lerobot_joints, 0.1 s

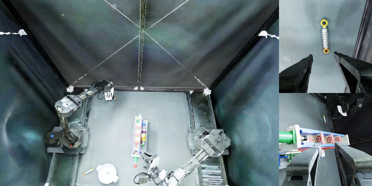R joints 39 13 0 110 -84 -139, -116 -16 275, 69 62 -36, 56 -15 82, 22. L joints 54 17 10 1 62 -131, 333 216 65, 2 -1 -100, 100 5 1, 35. Camera -219 19 1244, 45 -2 -89, 1 -100 2
{"right_j1.pos": 39.2, "right_j2.pos": 12.9, "right_j3.pos": 0.1, "right_j4.pos": 110.2, "right_j5.pos": -83.7, "right_j6.pos": -138.6, "right_grip.pos": 35, "left_j1.pos": 53.6, "left_j2.pos": 17.3, "left_j3.pos": 9.6, "left_j4.pos": 1.0, "left_j5.pos": 61.7, "left_j6.pos": -131.1, "left_grip.pos": 56}

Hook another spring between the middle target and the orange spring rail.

{"right_j1.pos": 39.2, "right_j2.pos": 12.9, "right_j3.pos": 0.1, "right_j4.pos": 110.2, "right_j5.pos": -83.7, "right_j6.pos": -138.6, "right_grip.pos": 34, "left_j1.pos": 54.7, "left_j2.pos": 18.3, "left_j3.pos": 8.5, "left_j4.pos": 0.8, "left_j5.pos": 62.4, "left_j6.pos": -132.3, "left_grip.pos": 56}
